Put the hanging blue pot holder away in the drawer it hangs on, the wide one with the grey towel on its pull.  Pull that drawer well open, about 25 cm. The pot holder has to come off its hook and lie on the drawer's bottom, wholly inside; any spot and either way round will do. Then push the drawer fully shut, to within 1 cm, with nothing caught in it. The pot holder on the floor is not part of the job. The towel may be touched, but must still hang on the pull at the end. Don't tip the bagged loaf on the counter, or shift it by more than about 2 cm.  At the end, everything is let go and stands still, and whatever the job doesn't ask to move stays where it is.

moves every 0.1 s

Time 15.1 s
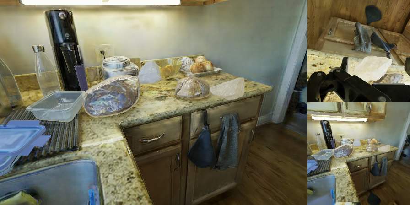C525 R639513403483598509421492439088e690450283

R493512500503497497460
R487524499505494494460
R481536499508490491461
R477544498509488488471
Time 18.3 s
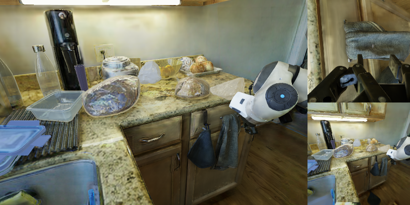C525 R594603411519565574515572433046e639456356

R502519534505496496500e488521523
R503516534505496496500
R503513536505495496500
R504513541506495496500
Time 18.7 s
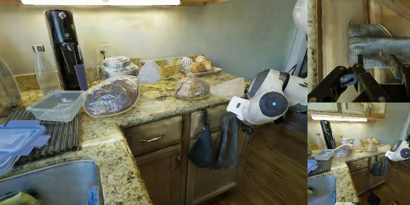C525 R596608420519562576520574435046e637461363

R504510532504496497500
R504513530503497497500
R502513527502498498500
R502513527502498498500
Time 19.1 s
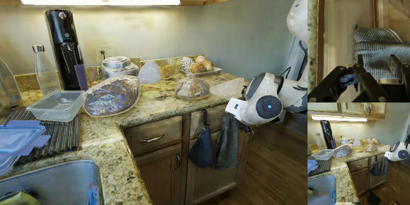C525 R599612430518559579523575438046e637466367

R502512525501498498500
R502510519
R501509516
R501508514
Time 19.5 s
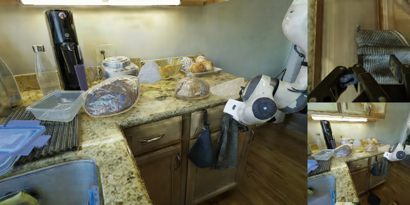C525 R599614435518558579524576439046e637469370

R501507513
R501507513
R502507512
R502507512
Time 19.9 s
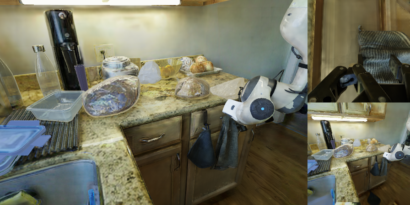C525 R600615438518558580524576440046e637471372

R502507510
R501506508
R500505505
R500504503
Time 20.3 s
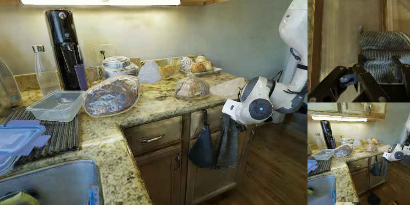C525 R600616440518557580524576440046e637472373

R500504503
R501504502
R501503502
R501503502
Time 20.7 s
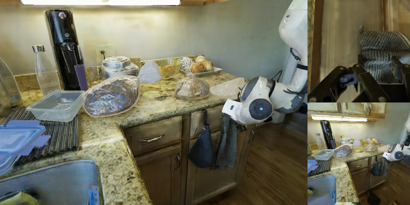C525 R600616440518558580525576440046e637472373

R501503501
R501503501
R501502500
hold
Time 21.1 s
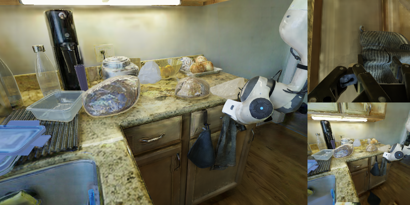C525 R600617440517558579525575439046e637472373

hold
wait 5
R500501500500500500460
R500501500500500500460
R501501499500500500460
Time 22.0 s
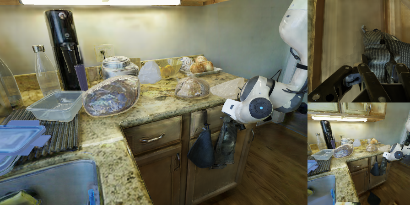C525 R599616441517558580525576440031e637472373

R502503496500500500467
R508504482498500499472
R514504469496500498472
R519504455495500497472
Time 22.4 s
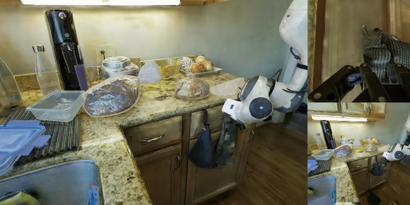C525 R599616441517558580525576440029e637472373

R525503442493501497490
R529503433492501497490
R525503442493502498490
R526503440493502498490
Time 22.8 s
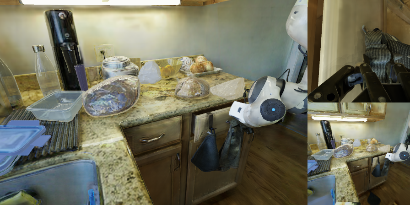C525 R604616430517560578528572437029e638467370

R526503439493503498490
R527503435492503498490
R523503445493503498490
R524502443493503498490
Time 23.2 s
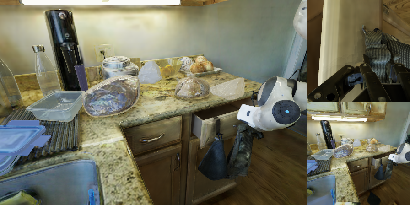C525 R609616419519563575530569434029e639464366

R525502441493502498490
R527502436492502498490
R523502445493502499490
R524502443493503499490
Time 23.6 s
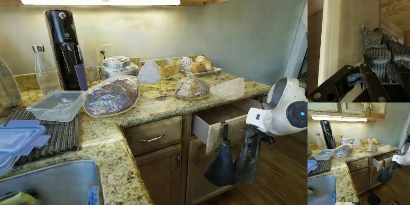C525 R613616408520566572531566431029e639461363

R525502441493503498490
R526501437492503498490
R522501446493502498490
R523501446494502499490
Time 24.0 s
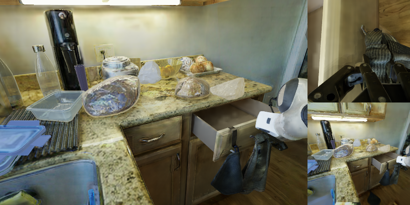C525 R618616398522569569532562428029e639458360

R522501449494502499490
R521501451495502499490e493489479
R520501453495502498490e493490480
R518501457495502499490
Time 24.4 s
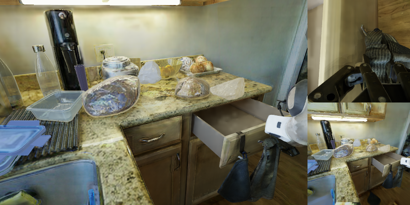C525 R621616389523571567532559426029e639456356

R516501462495502499490
R514501467496502499490
R512500471496502499490
R512500472497502500490
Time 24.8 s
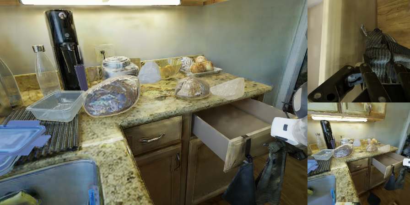C525 R623616384524572565533557425029e638455354

R512500473497502500490
R512500472497502500490
R511500473497502499490
R510500476
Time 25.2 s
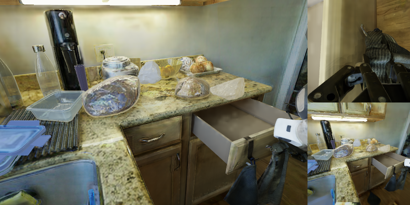C525 R624616381524573564533556424029e638455353

R509500479
R508500481
R508500482
R508500482
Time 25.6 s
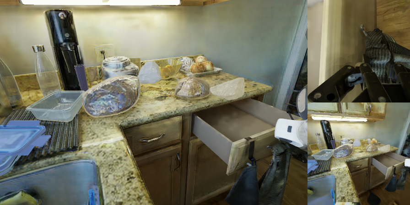C525 R624616381524573564533556424029e638454353

R508500482
R508500482
R508500482
R508500482498501500526
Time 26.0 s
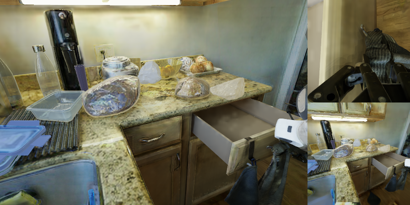C525 R624616381524573564533556424029e638454353

R508500482499501500526
R502486477496498497526
R495471476494495494517
R483462474493492492508
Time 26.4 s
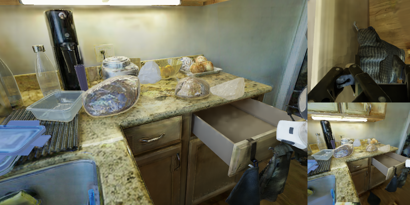C525 R625617376526577559534550420054e638454352

R473456477495489492500
R470456481497488493500
R469463483499488493500
R468471483500490493500
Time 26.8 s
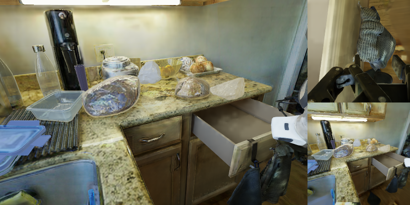C525 R615609367526581552544538419054e640447338

R467478482500491493500
R472483487501493494500
R470487488501493494500
R469490488501494494500
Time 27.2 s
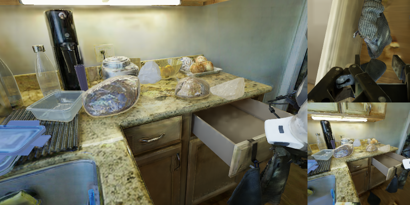C525 R605606359525582551552533421054e639446333

R465493484500494493500
R471494487501496493500
R470499486501496493500
R468502486501496493500
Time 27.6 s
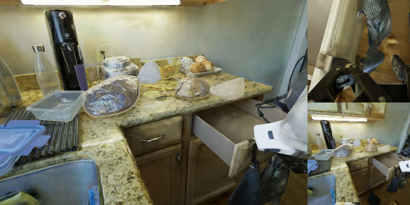C525 R594606353525583550558528423054e634449336

R463505483500496493500
R470504486500498494500
R469507486501498494500e471521512
R468509487501498494500e468524511
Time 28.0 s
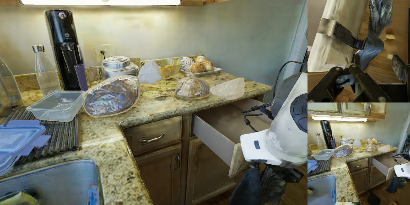C525 R584608349525584548561525424054e628454341

R464512487502498494500
R471509491502499494500
R470512491502499494500
R469514491502499494500
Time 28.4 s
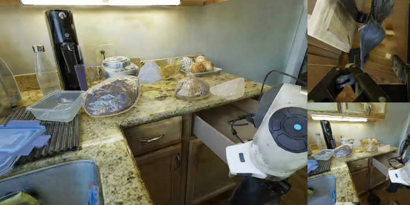C525 R573613343526584547563522426054e619462345

R464515490502499495500
R471512492502499495500
R473519496502499495500
R475525501503499495500
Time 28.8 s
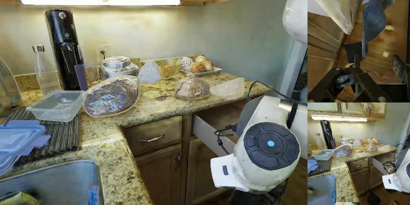C525 R564619339527585545564519426054e611470347

R475531504503499495500
R485536513504498496500
R496539520504498496500e477532501
R506539527505499497500e482528502
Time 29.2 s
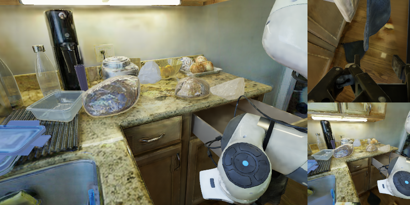C525 R561631341529584545565517426054e604480349

R506529524504499498500
R506525523504499499500
R505521521504499500500
R504519520504499501500
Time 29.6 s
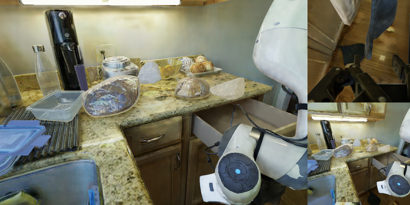C525 R563639346531584545566515426054e602486351

R504517518504499501500
R502511514504500501500
R501508512505500501500
R500506511505500501500
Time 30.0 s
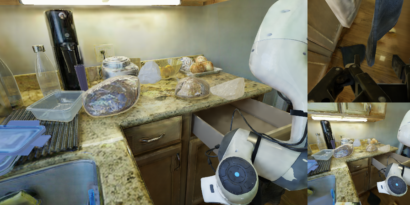C525 R566646349531584545566515426054e601490353

R500505511505499501500
R500505511504499501500
R500504511504500501500
R500503511504500501500
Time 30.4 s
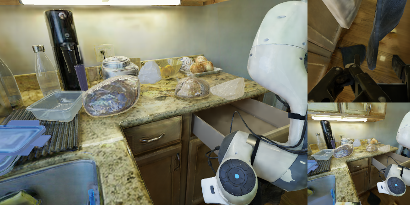C525 R566648350531584545566515426054e600492354

R500503511505500501500
R499501510505500501500
R499499508505500501500
R498497507504499501500
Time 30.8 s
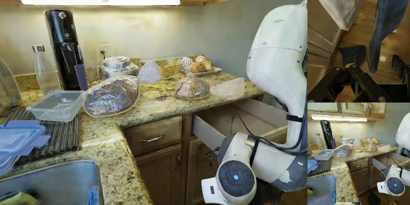C525 R567650352531584545565515426054e600493354

R497495506504499501500
R497495506504499501500
R497494507504499501500
R498494506504499501500
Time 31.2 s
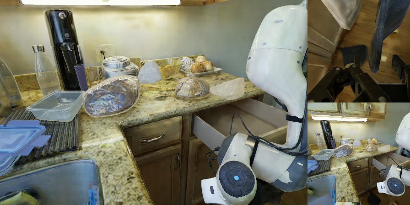C525 R567651352530584546566517426054e600493354

R499494505504500500500
R500494504503500500500
R500494503
R501495503
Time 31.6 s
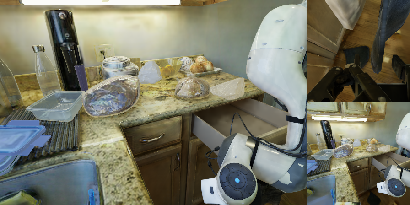C525 R566650353530583548566519427054e599493353

R502496502
R503498501
R503499500
R504500499
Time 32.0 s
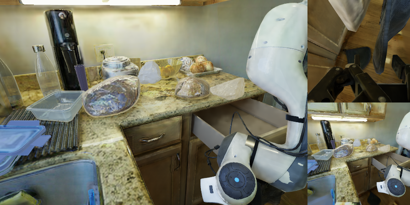C525 R566649354529582549566519427054e599493353

R503500498
R503499498
R502499499
hold
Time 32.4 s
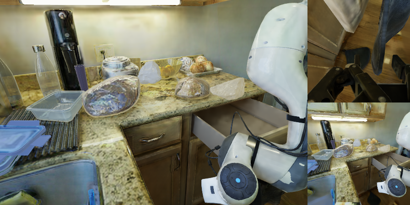C525 R566649353530582549566519427054e599493353

hold
hold
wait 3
R501500497499500500460
R501500495499500500460
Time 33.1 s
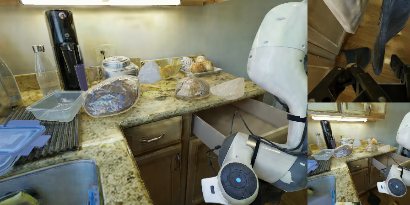C525 R567649353530582549566519427046e599492353

R501500494499500500460
R501500493500500500460
R500499494500500500469
R499499495500500500478
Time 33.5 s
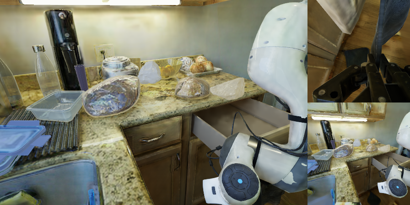C525 R567649353530582549566519427014e599492353

R500492491500500500487
R501485488500500500493
R505480479500500500495
R509478472500500500495
